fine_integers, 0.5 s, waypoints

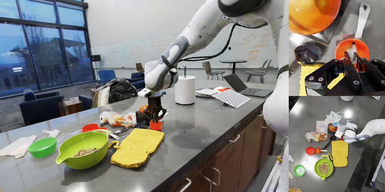R 589 -57 38, 0 0 -100, -79 -62 -1, 15. Camera 27 482 412, 74 -62 -26, -65 -75 -7
58889,-5748,3838,-28208,13717,-40,1471

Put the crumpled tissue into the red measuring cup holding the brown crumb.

58757,-5899,3838,-28170,13811,103,2941
